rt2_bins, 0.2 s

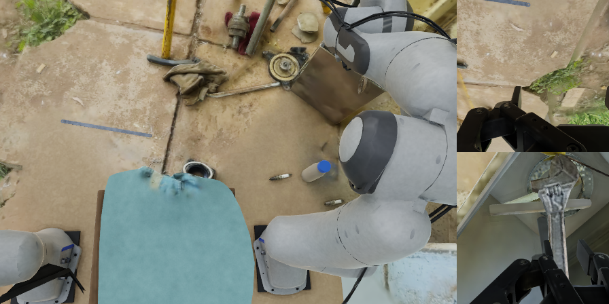R 558 -583 221, 1 -26 -97, 100 6 -1, 33. L 348 411 388, 48 0 -88, 2 100 1, 87. Camera 27 -78 1029, 27 -11 -96, -3 -99 11

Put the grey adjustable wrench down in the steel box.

0 128 128 128 128 127 128 92 128 128 128 128 128 128 0
